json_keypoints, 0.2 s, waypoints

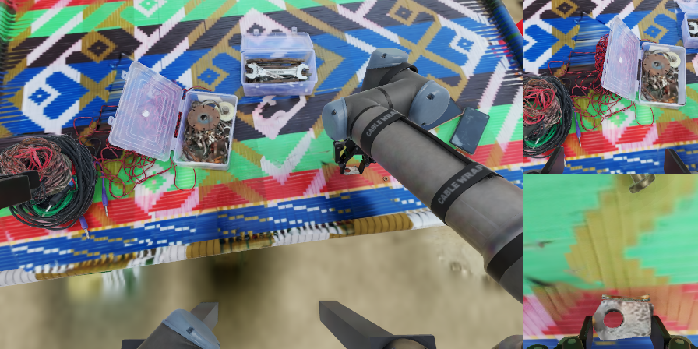R 508 -220 24, -53 3 -85, 0 -100 -4, 53. L 372 373 423, 48 2 -88, 0 -100 -2, 88. Camera 277 49 743, 29 -1 -96, -1 -100 1
{"right": {"points": [572.2, -223.6, 125.3, 508.3, -183.7, 25.1, 508.4, -256.5, 22.5]}, "left": {"points": [315.3, 370.2, 528.5, 372.7, 319.3, 421.6, 372.2, 426.8, 424.3]}}

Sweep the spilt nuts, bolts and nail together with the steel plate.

{"right": {"points": [607.0, -223.9, 125.5, 543.2, -192.9, 24.8, 543.5, -248.1, 22.8]}}
